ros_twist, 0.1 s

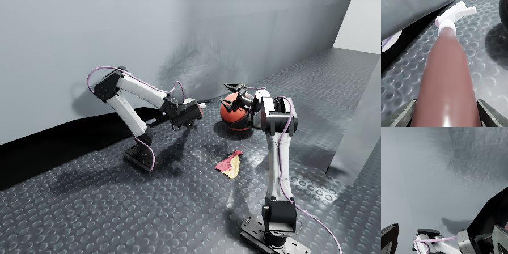R 366 126 283, -13 96 23, 9 24 -97, 82. L 246 248 154, 79 39 -47, 36 -92 -16, 51. Camera -457 -352 691, 65 54 -54, 64 -77 0

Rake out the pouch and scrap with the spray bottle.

right_twist: {linear: {x: 0.000, y: 0.000, z: 0.000}, angular: {x: 0.00, y: 0.00, z: 0.00}}
right_gripper: {position: 0.083}
left_twist: {linear: {x: -0.064, y: 0.097, z: -0.137}, angular: {x: 0.75, y: 0.55, z: 0.21}}
left_gripper: {position: 0.010}
